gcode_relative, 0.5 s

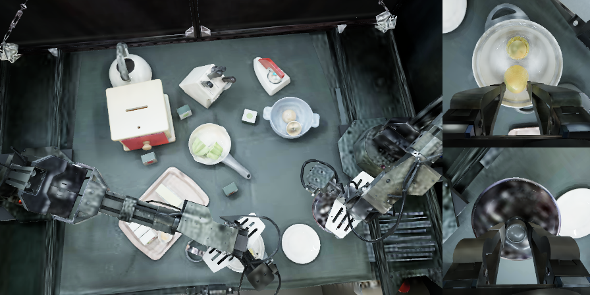R -146 -314 100, 1 -3 -100, -72 69 -3, 25. L -195 -54 63, -5 -10 -99, -58 81 -6, 27. Camera -191 -25 909, 27 -2 -96, -9 -100 -1

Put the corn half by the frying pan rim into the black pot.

T1 G91 G1 X0.0 Y0.0 Z0.0 A0.0 B0.0 C0.0 S0.0
T2 G91 G1 X0.2 Y-1.6 Z-4.0 A0.2 B0.0 C0.0 S0.0
